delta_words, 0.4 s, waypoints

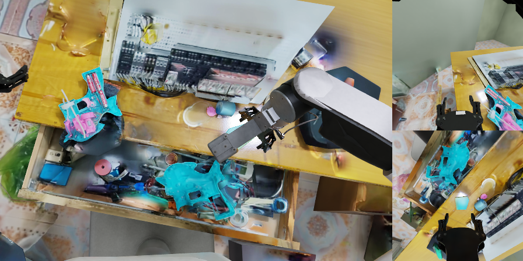R 224 751 181, 1 100 1, -51 -1 86, 67. L -326 726 306, 21 57 79, 96 1 -27, 70. Camera 966, 12 97 23, 99 -12 0

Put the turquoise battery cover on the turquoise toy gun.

R left 8 down 56 away 11 tipnear 1 tipleft 1 open 1
